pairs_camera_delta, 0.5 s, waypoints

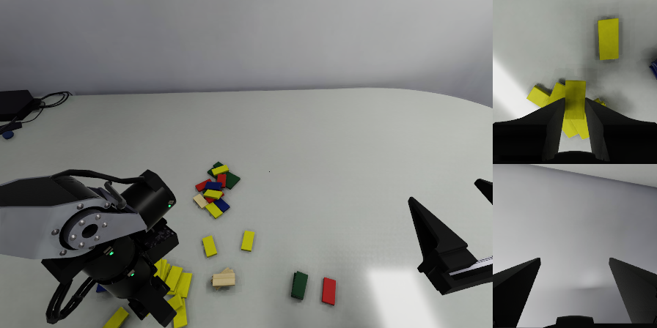R 251 41 294, -20 -67 71, -97 24 -4, 88. L -156 220 396, 6 72 69, -79 -39 48, 20. Camera 474, -3 -70 -71

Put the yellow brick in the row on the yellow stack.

L: position x=-13 y=-43 z=+30 rotation rx=-11.3 ry=-32.9 rz=-26.1 grip=-11
